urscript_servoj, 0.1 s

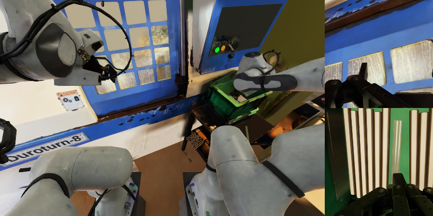R joints 86 -46 -109 -117 -72 126 -9, 534 -537 134, 12 -26 -96, -38 88 -28, 0. L joints 1 -62 9 -160 5 126 4, 349 262 399, 46 -2 -89, 0 100 -2, 88. Camera -107 -4 700, 69 0 -72, 0 -100 0
servoj([1.5005, -0.8040, -1.9006, -2.0503, -1.2574, 2.1958, -0.1533]) # right
rq_move(254) # right
servoj([0.0166, -1.0849, 0.1507, -2.7954, 0.0795, 2.1975, 0.0644]) # left
rq_move(0) # left

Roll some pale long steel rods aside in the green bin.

servoj([1.4906, -0.8033, -1.8900, -2.0456, -1.2226, 2.1625, -0.1937]) # right
rq_move(255) # right
